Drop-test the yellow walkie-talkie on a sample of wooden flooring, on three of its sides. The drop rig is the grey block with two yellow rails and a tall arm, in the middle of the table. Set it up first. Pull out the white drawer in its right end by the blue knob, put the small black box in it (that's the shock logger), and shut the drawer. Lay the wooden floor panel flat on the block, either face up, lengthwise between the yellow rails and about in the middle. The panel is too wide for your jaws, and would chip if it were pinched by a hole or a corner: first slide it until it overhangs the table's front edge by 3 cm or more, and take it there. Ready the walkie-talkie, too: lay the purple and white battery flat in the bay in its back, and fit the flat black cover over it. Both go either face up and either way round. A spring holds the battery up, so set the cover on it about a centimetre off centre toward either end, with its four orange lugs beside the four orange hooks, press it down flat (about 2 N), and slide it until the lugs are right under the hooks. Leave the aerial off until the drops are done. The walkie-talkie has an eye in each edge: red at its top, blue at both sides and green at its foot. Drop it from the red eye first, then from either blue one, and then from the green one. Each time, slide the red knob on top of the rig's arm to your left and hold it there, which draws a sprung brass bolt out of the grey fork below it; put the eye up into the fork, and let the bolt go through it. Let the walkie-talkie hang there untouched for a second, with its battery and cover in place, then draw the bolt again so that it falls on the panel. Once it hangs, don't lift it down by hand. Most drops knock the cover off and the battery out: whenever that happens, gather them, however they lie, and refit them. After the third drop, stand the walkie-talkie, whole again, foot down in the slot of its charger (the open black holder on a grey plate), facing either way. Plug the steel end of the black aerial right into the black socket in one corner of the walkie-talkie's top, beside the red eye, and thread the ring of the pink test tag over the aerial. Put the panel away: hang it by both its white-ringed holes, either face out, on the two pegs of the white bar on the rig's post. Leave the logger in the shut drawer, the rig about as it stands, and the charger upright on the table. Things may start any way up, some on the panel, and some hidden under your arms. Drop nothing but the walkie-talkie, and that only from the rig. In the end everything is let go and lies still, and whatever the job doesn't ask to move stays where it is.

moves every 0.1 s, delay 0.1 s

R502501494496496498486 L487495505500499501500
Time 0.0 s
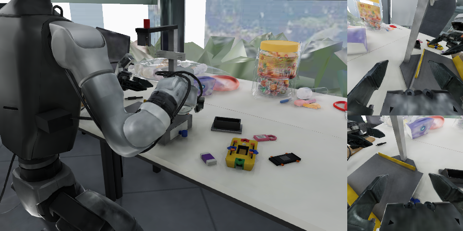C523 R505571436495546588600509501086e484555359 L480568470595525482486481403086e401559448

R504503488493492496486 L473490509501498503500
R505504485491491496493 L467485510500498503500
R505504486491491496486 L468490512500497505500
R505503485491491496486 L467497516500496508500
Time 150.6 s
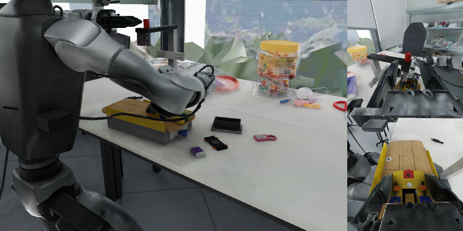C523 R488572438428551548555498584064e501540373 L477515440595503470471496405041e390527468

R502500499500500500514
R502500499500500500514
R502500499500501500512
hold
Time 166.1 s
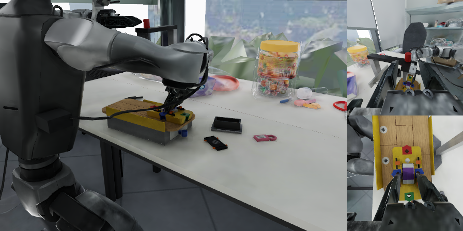C523 R499570431460585534556493583032e505524369 L477515440595503470471496405041e390527468

hold
R505486498500502500500
R511472495500505500500
R522476489500511501514
R529489485499516503514
R525498488500513503508
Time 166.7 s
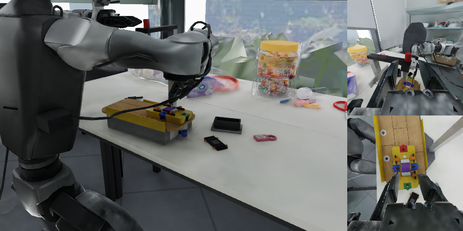C523 R504563428463585537562493578041e505521367 L477515440595503470471496405041e390527468

R527504489500513502512
R530509486500515501511
R528510487500514501506
R529512488501514501506
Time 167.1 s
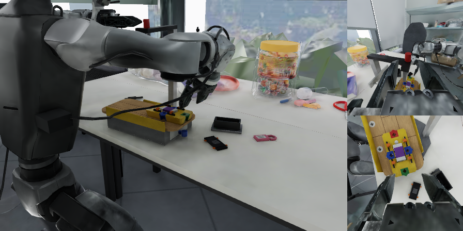C523 R513565423467585542575497566056e504521364 L477515440595503470471496405041e390527468

R530515488501514501506
R530517487500514501500
R519511492500509500500
R514512493500507500500
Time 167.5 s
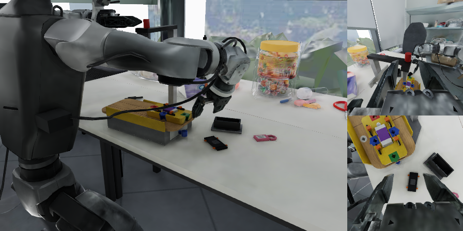C523 R523570419473584547584497554062e503522363 L477515440595503470471496405041e390527468

R512514492499506500500
R513515492499507500500
R512513493499506500500
R510512493499505500500
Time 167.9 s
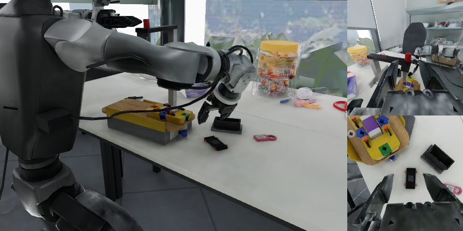C523 R526574417475584549588498547062e503524364 L477515440595503470471496405041e390527468

R509510494499504500500
R508509493499503499500
R507509494499503500500
R507509494499503500500
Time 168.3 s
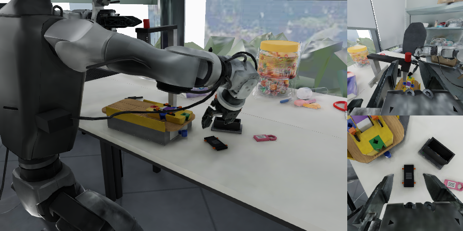C523 R529576416477583550590498543062e503526364 L477515440595503470471496405041e390527468

R506509495
R504506495
R502504495
R501503496
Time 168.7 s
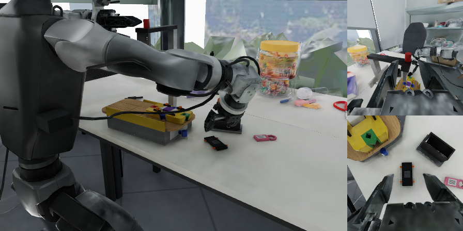C523 R531578415478583551591498541062e503527365 L477515440595503470471496405041e390527468

R501503496
R501503496
R501503496
R501502497
R501501498
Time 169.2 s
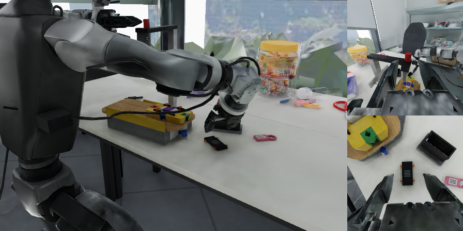C523 R531578415479584551591498541062e503527365 L477515440595503470471496405041e390527468

hold
hold
hold
hold
R500508501500501500478
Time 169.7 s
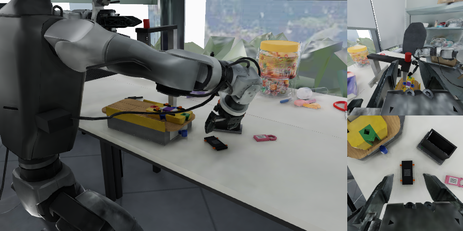C523 R531579415479584550591498541062e503527365 L477515440595503470471496405041e390527468

R499514502499501500478
R499516502499501500488
R499514502
R499511502
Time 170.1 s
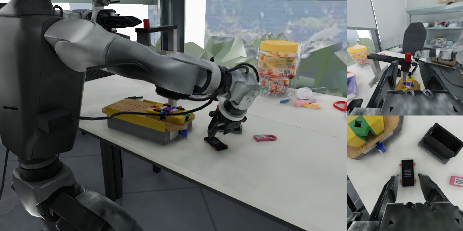C523 R530583415479584549591499541041e503529366 L477515440595503470471496405041e390527468

R499510502
R499509502
R498509502
R498509502
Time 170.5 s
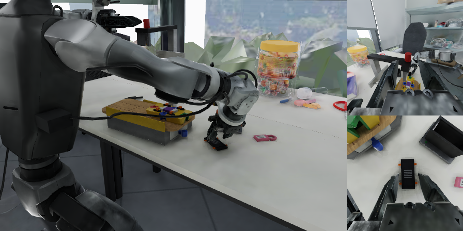C523 R530586415479584549591499540041e503531367 L477515440595503470471496405041e390527468

R498508502
R499505502
R499503501
R499501501
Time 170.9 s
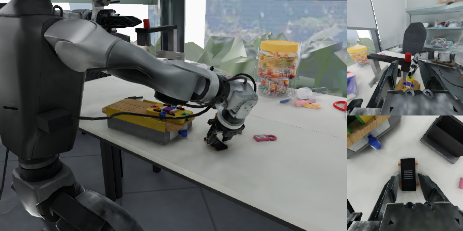C523 R530588416479585549592499540041e503532368 L477515440595503470471496405041e390527468

R498501502
R499501502501500500460
R499501501501500500460
R499501501500500500470
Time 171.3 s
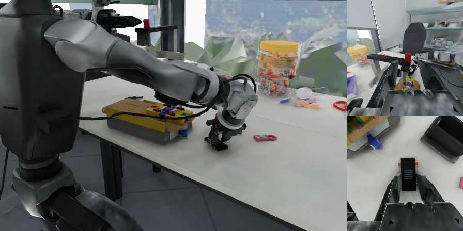C523 R530588416480585549592499540031e503532368 L477515440595503470471496405041e390527468

R499501501500500500470
R500501500500500500470
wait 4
R498484498
R497467495
R492452485501494501490
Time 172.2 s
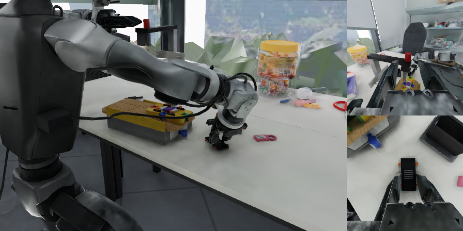C523 R531586414481585549592498540031e503530366 L477515440595503470471496405041e390527468

R490447477502490501490
R482447476502486501490
R476446482503483501490
R465454498503479501490
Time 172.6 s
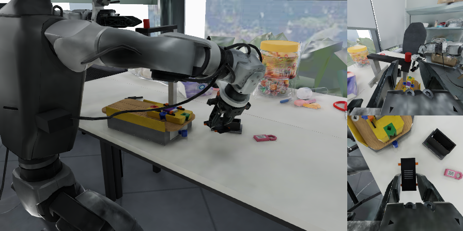C523 R528569405476586546587498549031e501519358 L477515440595503470471496405041e390527468

R459462510503477501490
R458477521502479501490
R464487525501483500490
R467495527500486499490
